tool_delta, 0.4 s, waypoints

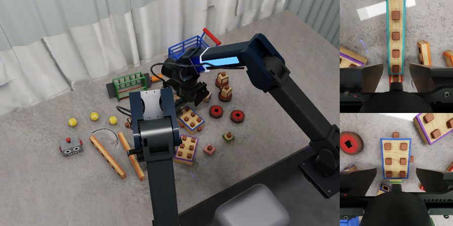R 58 975 723, 1 100 -2, -76 -1 -65, 83. L -51 975 526, -1 100 0, -97 -1 -24, 45. Camera 1037, 0 81 59, 100 1 0

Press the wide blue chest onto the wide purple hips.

R497498543500499500501 L500500500500500500501
